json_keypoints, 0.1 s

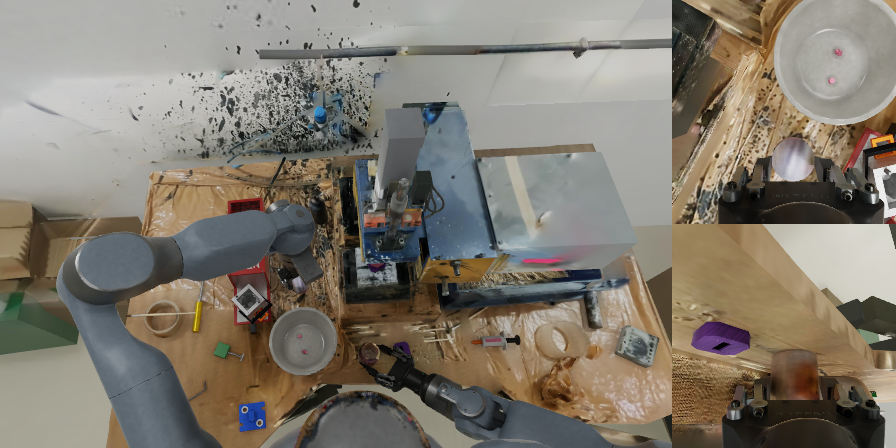R 287 -77 29, 54 70 -47, -79 62 0, 52. L 460 89 103, 0 1 -100, -48 88 0, 46. Camera 48 24 1187, 47 -3 -88, -5 -100 1
{"right": {"points": [221.6, -160.7, 85.1, 315.3, -99.3, 29.1, 258.7, -55.0, 29.0]}, "left": {"points": [459.7, 88.1, 222.8, 443.9, 117.9, 103.0, 475.6, 59.6, 102.7]}}

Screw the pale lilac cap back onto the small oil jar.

{"right": {"points": [221.7, -160.5, 85.3, 299.0, -86.3, 29.2, 275.2, -67.7, 29.1]}, "left": {"points": [449.4, 84.4, 224.5, 444.0, 93.9, 104.5, 453.8, 76.0, 104.4]}}
